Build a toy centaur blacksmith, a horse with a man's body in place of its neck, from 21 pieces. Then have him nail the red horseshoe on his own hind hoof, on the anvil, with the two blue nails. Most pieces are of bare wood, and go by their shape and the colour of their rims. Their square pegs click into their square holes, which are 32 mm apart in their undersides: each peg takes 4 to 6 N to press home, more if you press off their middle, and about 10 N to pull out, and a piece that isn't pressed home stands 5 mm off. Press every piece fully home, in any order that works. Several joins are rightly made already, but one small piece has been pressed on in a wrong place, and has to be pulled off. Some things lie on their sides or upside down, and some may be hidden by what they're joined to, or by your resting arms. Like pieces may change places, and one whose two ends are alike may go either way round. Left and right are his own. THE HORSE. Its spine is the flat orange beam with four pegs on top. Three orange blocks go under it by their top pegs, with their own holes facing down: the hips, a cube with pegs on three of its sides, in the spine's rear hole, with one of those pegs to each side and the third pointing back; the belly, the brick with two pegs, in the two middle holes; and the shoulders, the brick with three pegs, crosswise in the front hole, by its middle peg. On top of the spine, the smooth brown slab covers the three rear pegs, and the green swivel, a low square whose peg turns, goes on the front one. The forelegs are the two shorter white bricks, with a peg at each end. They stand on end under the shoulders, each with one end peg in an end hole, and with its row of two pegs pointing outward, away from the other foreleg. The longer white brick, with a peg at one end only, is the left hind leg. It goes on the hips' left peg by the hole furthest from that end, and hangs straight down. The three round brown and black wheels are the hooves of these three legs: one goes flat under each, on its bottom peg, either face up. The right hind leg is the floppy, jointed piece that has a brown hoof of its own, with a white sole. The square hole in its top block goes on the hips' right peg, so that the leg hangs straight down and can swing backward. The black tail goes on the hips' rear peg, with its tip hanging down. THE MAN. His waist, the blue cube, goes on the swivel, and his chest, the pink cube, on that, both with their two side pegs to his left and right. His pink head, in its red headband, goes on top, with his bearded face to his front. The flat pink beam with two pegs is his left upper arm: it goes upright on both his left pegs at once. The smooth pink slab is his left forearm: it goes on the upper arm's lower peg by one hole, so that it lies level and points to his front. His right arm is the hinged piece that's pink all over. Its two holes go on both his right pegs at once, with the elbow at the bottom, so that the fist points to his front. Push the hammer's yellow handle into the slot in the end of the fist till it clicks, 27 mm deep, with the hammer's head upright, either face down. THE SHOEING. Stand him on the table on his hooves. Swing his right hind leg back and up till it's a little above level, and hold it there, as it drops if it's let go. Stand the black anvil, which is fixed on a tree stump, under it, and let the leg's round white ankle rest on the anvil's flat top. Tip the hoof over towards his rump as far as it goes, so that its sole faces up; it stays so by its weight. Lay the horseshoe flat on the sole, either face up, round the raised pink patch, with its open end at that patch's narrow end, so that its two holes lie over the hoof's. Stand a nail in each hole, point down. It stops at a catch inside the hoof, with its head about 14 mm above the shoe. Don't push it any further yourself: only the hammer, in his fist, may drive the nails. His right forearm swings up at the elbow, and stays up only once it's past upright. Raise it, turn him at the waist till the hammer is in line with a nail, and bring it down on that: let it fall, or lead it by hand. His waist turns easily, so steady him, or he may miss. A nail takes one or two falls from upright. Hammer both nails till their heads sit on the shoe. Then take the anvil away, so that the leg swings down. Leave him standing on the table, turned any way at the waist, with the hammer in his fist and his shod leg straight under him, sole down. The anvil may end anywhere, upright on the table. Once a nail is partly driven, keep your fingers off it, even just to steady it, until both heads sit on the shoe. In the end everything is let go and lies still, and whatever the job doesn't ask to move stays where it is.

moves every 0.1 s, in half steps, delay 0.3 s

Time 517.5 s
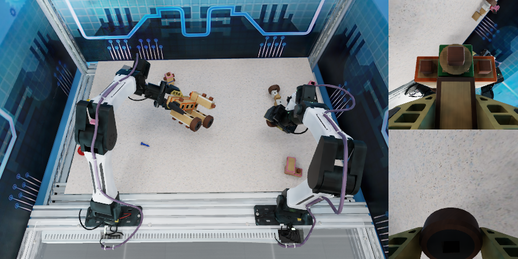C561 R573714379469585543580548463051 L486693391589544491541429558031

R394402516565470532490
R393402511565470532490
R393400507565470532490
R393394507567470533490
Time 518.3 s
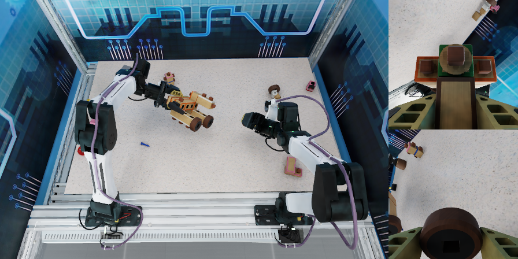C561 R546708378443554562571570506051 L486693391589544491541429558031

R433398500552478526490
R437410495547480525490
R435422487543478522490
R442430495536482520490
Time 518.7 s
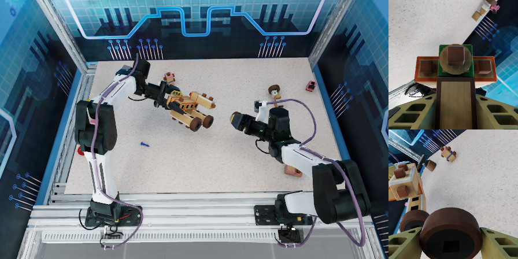C561 R534701378432534565563573527051 L486693391589544491541429558031

R453432504531486516490
R458436508526490514490
R463436509525492513490
R464434511525492513490
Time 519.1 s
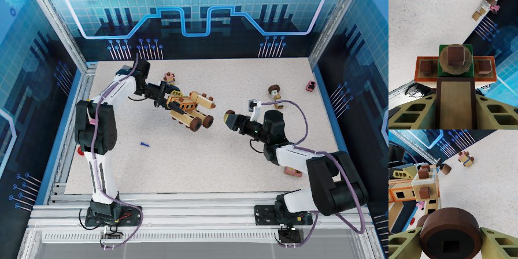C561 R527698378427524564557573538051 L486693391589544491541429558031

R466432514525494513490
R466428517525494513490
R467426519525494513490
R472426516525494513490
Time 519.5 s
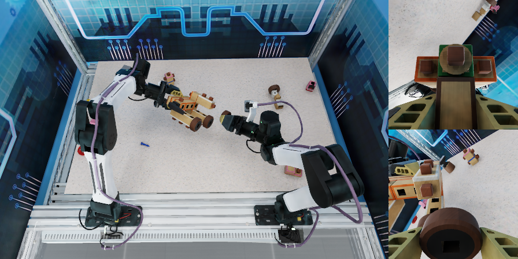C561 R524699378425522562555573540051 L486693391589544491541429558031

R477428512524496511490
R479430509522496512490
R479430509522494512490
R480430506522494512490
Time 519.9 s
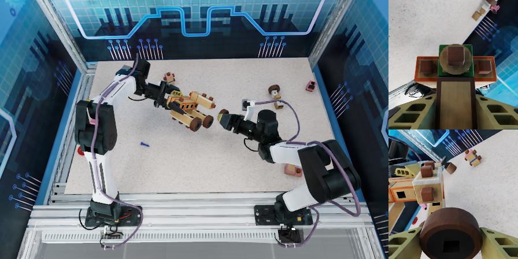C561 R522699379424521562554573541051 L486693391589544491541429558031

R480432506521494510490
R480432506521494510490
R480432506521494510490
R480432506521494510490
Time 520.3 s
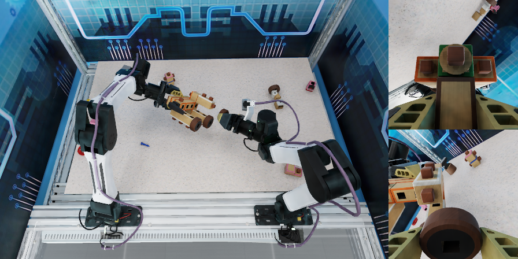C561 R522699379425521562554573541051 L486693391589544491541429558031

R480432506521494510490
R480432506521494510490
R483438504520494509490
R489452502516496506490
R494468499510498505490
R495476496508498505490
R497478495507498503490
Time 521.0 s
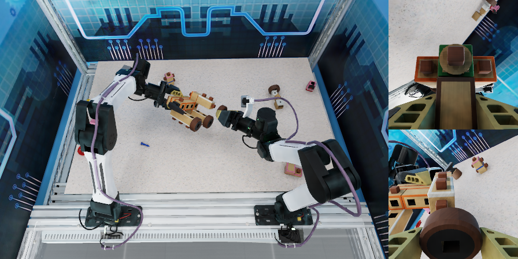C561 R520694381423516562552572546051 L486693391589544491541429558031

R497482495507498503490
R498482497505498504490
R498482497505498504490
R497484495
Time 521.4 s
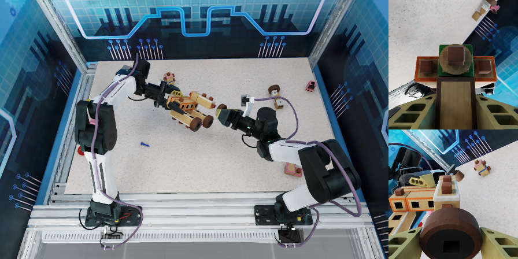C561 R519692381423514562551572547051 L486693391589544491541429558031

R498486497
R498486497
R497488495
R497488495
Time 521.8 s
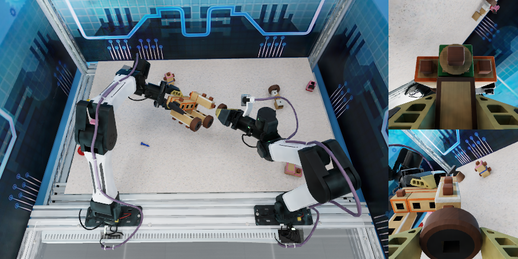C561 R519692381423513562551572548051 L486693391589544491541429558031

R498488494
R500488496
R500488496
R498488494
R498488494
R500488496
R500488496
R498488494
R494492499
R489494502506496501490
R489494502506496501490
R487500506506496501490
R485504507504496502490
R484504508
R482500509
R488496508
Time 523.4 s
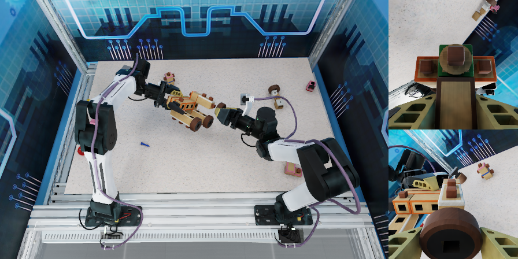C561 R518691382422511562550571550051 L486693391589544491541429558031

R494496506
R498500504
R498502504
R498502504
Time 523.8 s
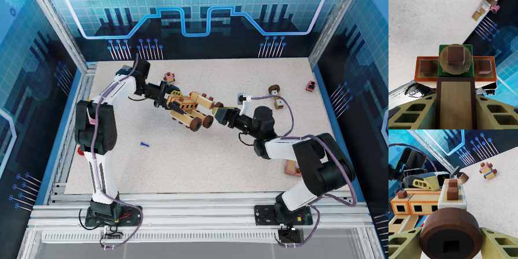C561 R516691383421510561549571551051 L486693391589544491541429558031

R498502504
R498502504
R499502503
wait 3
R495502503
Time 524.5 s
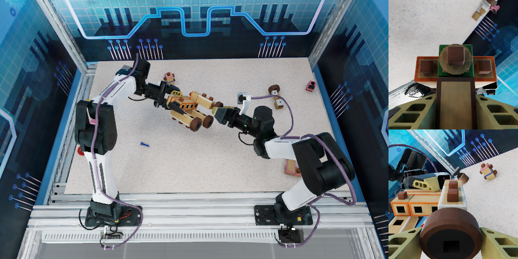C561 R516691383421510561549571551051 L486693391589544491541429558031

R493504507
R491504508
R491502508
R489500509
R488502508
R490500506
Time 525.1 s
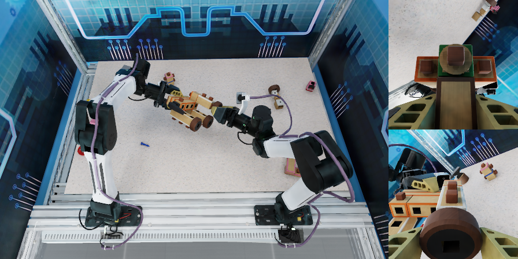C561 R515692384421510561548571551051 L485694391589544491541429558031

R493500504 L505498497
R494498502 L507498496
R494498502 L506498494
R494498502 L506498494
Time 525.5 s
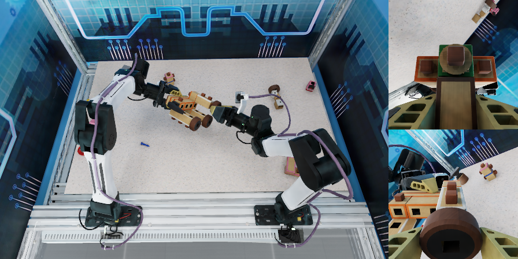C561 R514692385421510561549571551051 L485694392589545492541430558031

R494498502 L507498496
R494498502 L506498494
R494496502 L506498494
R494496502 L507498493
R496496500 L507496493
R497496499 L507496493
R497496499 L509498492
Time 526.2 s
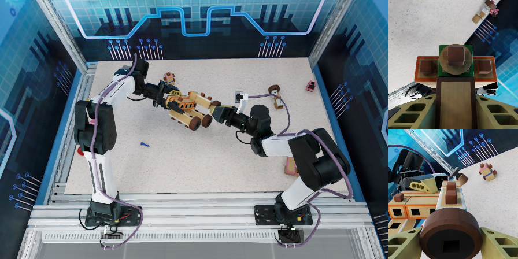C561 R514692385422510562549571550051 L484694392589545493541430558031

R501496494 L509498492
R506494491 L509498492
R510494489 L509498492
R515494486 L509498492
R519494481 L507496493
R522494479 L507498493
R521494482 L507498493
R517498482 L505498497
R515500483 L502500499
R516500485
R516500485
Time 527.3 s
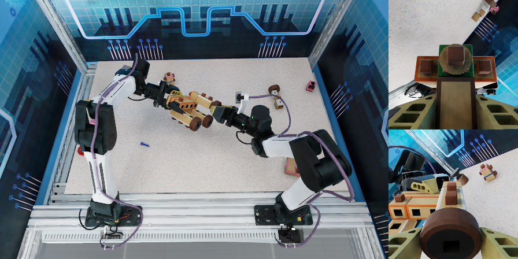C561 R514692384422510562549571551051 L485694392589544492541429558031

R515500483
R515500483
R515500483
R516500485
R516500485
R513500487
R510502489 L497502502
R510502489 L497502502
R510502489 L497502502
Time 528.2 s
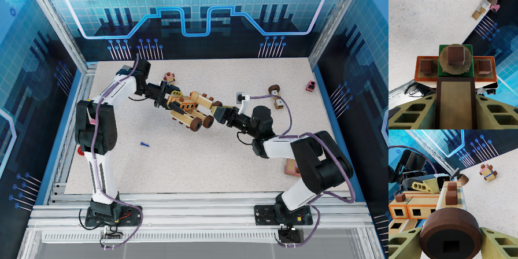C561 R515691384422509562549571551051 L486693391589544491541429558031

R510502489 L497502502
R511502491 L497502502
R510502489 L497502502
R509504492 L495502503
R507506493 L493504504
R507506493 L493504504
R507506493 L493504504
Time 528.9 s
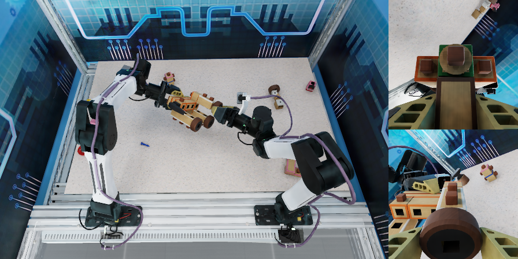C561 R515691383422509562548571551051 L486693391590544490541429558031

R507506493 L493504504
R507506493 L493504504
R506506494 L493504504
R504506495 L493504504
R503506498 L493504504
R503506498 L493504504
R498504501500500496490 L495504503
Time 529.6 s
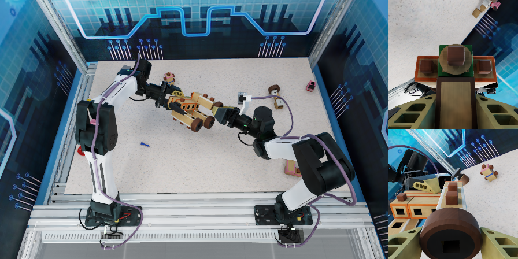C561 R516691383422509561548571551051 L487693391590543490541429557031

R495502503500502496490 L495504503
R490502506500504496490 L495504503
R488502510500504496490 L495504503
R489502509 L493504504
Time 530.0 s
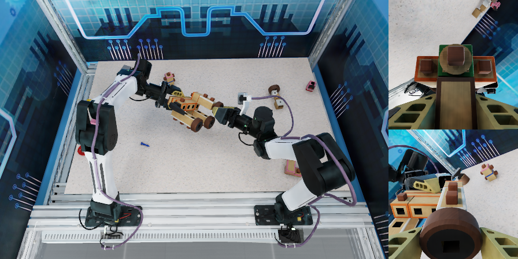C561 R516691383421509561548571551051 L487693391590543490541429557031

R489502509 L493504504
R489502509 L495504503
R489502509 L495504503
R489502509 L495504503
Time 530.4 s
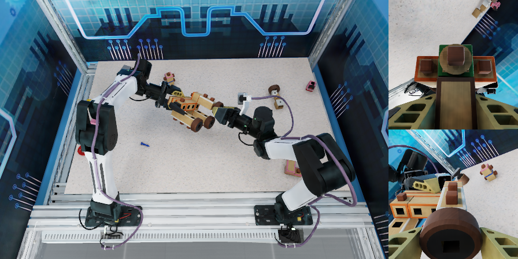C561 R516691383422509561548571551051 L487693391590543490541429557031

R489502509 L495504503
R491500508 L495502503
R494500506 L497502502
R495500503
R497500502
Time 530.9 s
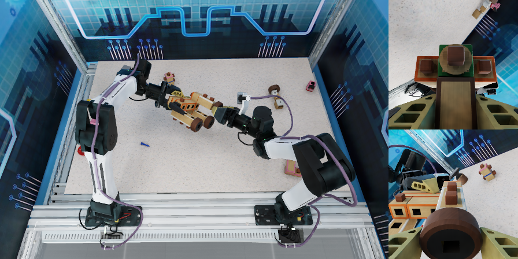C561 R516691383422510562550571550051 L486693391589544490541429558031

R497500502
R497498502
R497500502
R497500502
R497498502
R497498502
R497498502
R497498502
R497498502
R497498502
R497498502
R497498502
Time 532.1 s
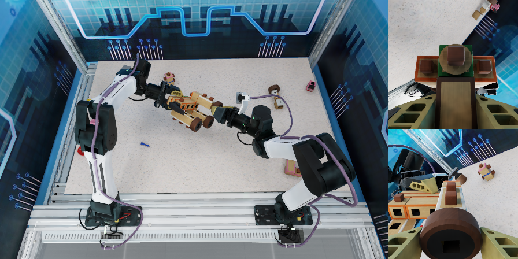C561 R515691384423511562550571550051 L486693391589544491541429558031

R497498502
R497496502
R497498502
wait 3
R501502502500500500490 L502496496501502497490
R504506502497502499490 L506490494501502494490
R505510504 L507484493500504493490
R508514505494504499490 L508482490501504490490
R508514505494504499490 L508482490501504490490
R508514505494504499490 L508482490501504490490
R508512505494504499490 L508480490501504490490
R508512505494504499490 L508482490501504490490
R508512505494504499490 L508482490501504490490
R507512503494504499490 L508482490501504490490
R508514505494504499490 L508482490501504490490
R508512505494504499490 L508482490501504490490
R507512503494504499490 L508482490501504490490
R508512505494504499490 L508482490501504490490
R508512505494504499490 L506482491500504493490
R507512503494504499490 L507482493501504494490
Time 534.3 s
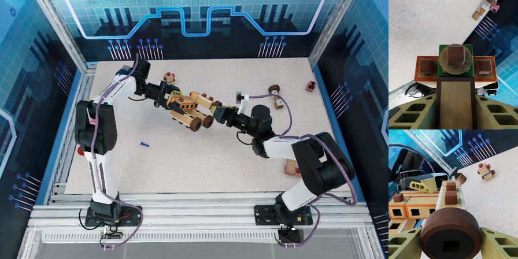C561 R515692384423512562551571550051 L486693391589544491541429557031

R507512503494504499490 L506482494501504494490
R507512503494504499490 L506482494501504494490
R507512503494504499490 L506482494501504494490
R507512503494504499490 L506482494501504494490
R507512503494504499490 L506482494501504494490
R507512503494504499490 L506482494501504494490
R507512503494504499490 L506482494
R505512504494504499490 L506484494
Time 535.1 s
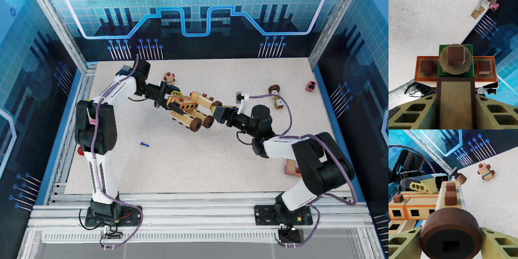C561 R515691384423512563551571550051 L486693391590543491540428557031

R505512504494504499490 L506484494
R497504502498500501490 L511484488498504494490
R490500499499496503490 L518484484498506494490
R486496500502494503490 L522484479498508494490
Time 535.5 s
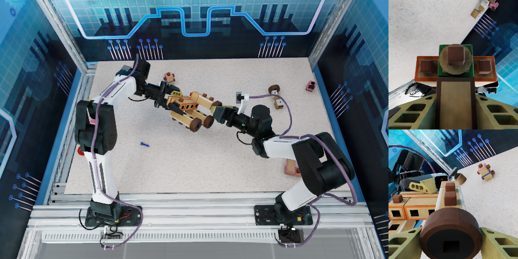C561 R515692384423512563551571549051 L486693391590543491540428556031

R486494500502494503490 L522484479497508492490
R480490499503492505490 L527484476497510492490
R476484496506490506490 L531482471496512491490
R471480495506488506490 L534482468496514491490
R470476493509486506490 L538482464495514489490
R469474492509486506490 L540482462495516489490
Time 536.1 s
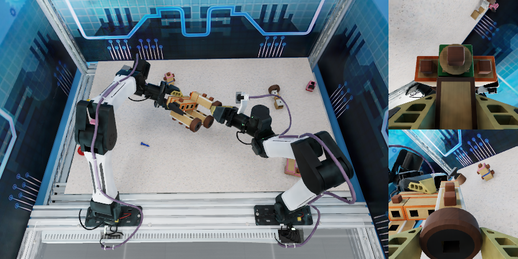C561 R515692384423512563551571549051 L486694391590543491540428556031

R474476493509488506490 L540484462494514490490
R477480491506490506490 L538484464495514492490
R477480491506490506490 L538484464495514492490
R477480491508488505490 L538484464494514490490
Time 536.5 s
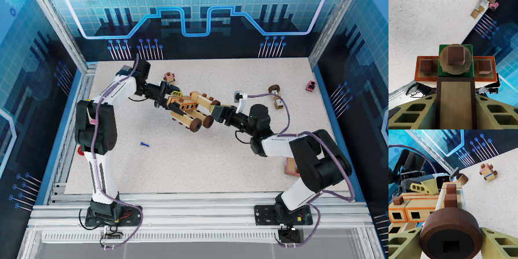C561 R513691385422510562549571550051 L486693391590543491540427555031

R477480491508488505490 L538484464494514490490
R477480491506488506490 L538484464494514490490
R477480491506490506490 L538484464495514492490
R477480491506488506490 L538484464495514492490
R477480491506488506490 L538484464494514490490
R477480491506490506490 L538484464494514490490
R481482493505490504490 L528488473496510493490
R487486494505492504490 L520492483498508497490
R486486493505492504490 L521492482497508495490
R490490495504494502490 L514496489499504498490
R491492497 L507498493
R493494497501496502490 L503500498500502500490
R493494497 L503500498
R496494498 L501502502501500502490
R496496498501498502490 L496504505502498503490
R499498498 L492506510
R502500499500500500490 L490508514503496505490
L488508515503494505490
L488508515503494505490
L488508515503494505490
L488508515503494505490
L488508515503494505490
L490510511502496506490
L492510510502496506490
L492508510502496506490
L492508510502496506490
L492510510502496506490
L492510510502496506490
L494510509502496506490
L492510510502496506490
R493490493502494503526 L490512514504496507490
R486478485506490506526 L489516519505494508490
R486478485506490506517 L489516519505494508490
R489478486506490506500 L489516519505494508490
R509476470506490506500 L489516519505494508490
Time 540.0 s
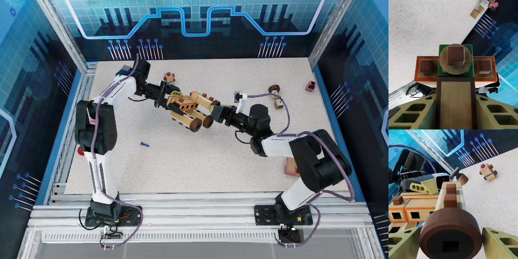C561 R513692385422511562549571550067 L486693391590543491540427555031

R532472453506490506500 L489516519505494508490
R551478458501490497500 L489516519505494508490
R559484474496490491500 L489516519505494508490
R550500492491488482500 L489516519505494508490
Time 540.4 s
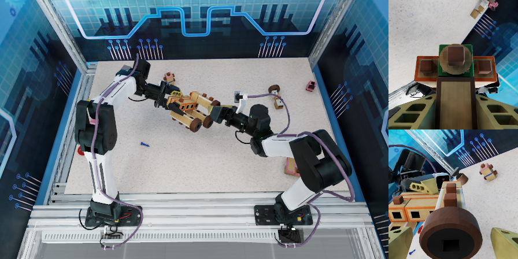C561 R514692384422511562549571550075 L486693391590543491540427555031

R540520500482486476500 L489516519504494507490
R536518508481484474500 L491516515503496508490
R538510511483484473500 L495514510502496506490
R541510509482484471500 L498508504505494511490
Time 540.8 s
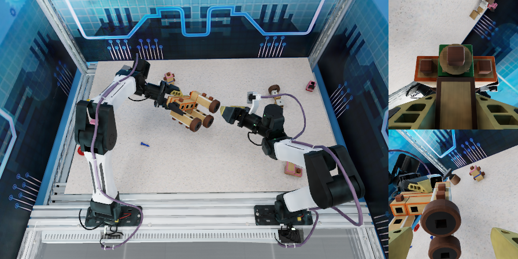C561 R526691383425517564555570546075 L485693392590543492540426555031

R542514506480484472500 L497504499511492517490
R545522507477484472500 L496498491516488525490
R546532509472486471500 L496484483524486530490
R551540510466486469500 L496466483530486533490
